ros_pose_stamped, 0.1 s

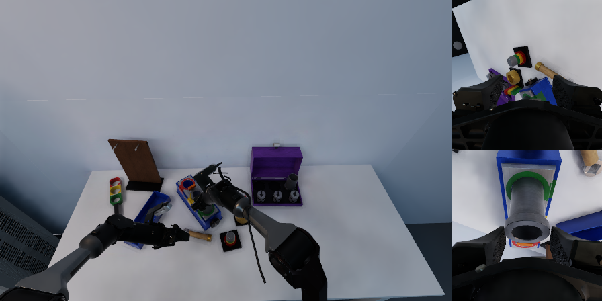R 392 16 147, 41 30 -86, -62 78 -2, 52. L 237 95 148, 10 -72 -68, 8 69 -72, 73. Camera -60 -53 916, 67 -2 -74, -3 -100 0
right_pose: {position: {x: 0.3915, y: 0.0155, z: 0.1467}, orientation: {x: -0.319, y: 0.910, z: 0.078, w: 0.252}}
right_gripper: {position: 0.0515}
left_pose: {position: {x: 0.2370, y: 0.0950, z: 0.1475}, orientation: {x: 0.018, y: 0.917, z: -0.393, w: 0.063}}
left_gripper: {position: 0.0730}

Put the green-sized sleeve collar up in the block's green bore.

right_pose: {position: {x: 0.3871, y: 0.0120, z: 0.1378}, orientation: {x: -0.315, y: 0.902, z: 0.090, w: 0.281}}
right_gripper: {position: 0.0384}
left_pose: {position: {x: 0.2370, y: 0.0950, z: 0.1475}, orientation: {x: 0.019, y: 0.917, z: -0.393, w: 0.064}}
left_gripper: {position: 0.0739}
